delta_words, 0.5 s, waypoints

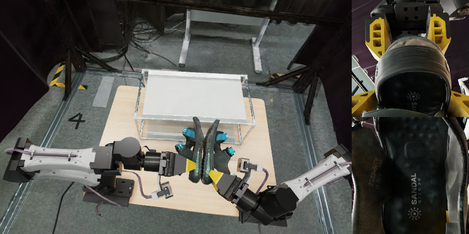R 121 601 179, -81 -16 57, 4 95 32, 58. L 59 596 203, 100 1 -9, 2 94 35, 64. Camera 904, 2 85 53, 100 -3 0

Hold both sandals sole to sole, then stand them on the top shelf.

R up 9 tipleft 1 close 40 L down 5 tipaway 0 close 39
